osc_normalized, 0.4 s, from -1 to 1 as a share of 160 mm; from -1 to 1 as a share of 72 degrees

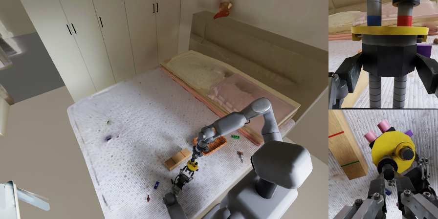R 426 -32 279, 6 21 -98, -98 19 -2, 16. L 414 -10 167, 31 -95 3, -94 -31 -15, 64. Camera 41 520 1495, 56 -40 -73, -58 -81 0

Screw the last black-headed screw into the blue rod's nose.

[0.012, 0.000, -0.005, 0.032, 0.081, -0.369, 1.00, -0.001, -0.001, 0.002, 0.000, 0.000, 0.000, -0.01]
